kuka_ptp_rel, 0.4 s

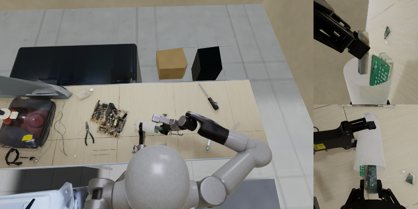R joints 84 56 -90 -119 69 54 16, 350 -44 118, 13 50 -85, 97 -25 0, 26. L joints 16 19 48 -118 79 54 -7, 375 84 70, 97 2 -24, -24 -17 -96, 62. Camera 67 -2 1179, 39 -1 -92, -1 -100 1

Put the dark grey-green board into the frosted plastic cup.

R: PTP_REL {A1 1.17, A2 -5.73, A3 -2.40, A4 3.08, A5 4.18, A6 -0.76, A7 -5.06}
R: GRIP(0.0)
L: PTP_REL {A1 2.54, A2 -2.39, A3 -2.58, A4 0.05, A5 2.72, A6 -3.18, A7 -0.75}
L: GRIP(21.6)
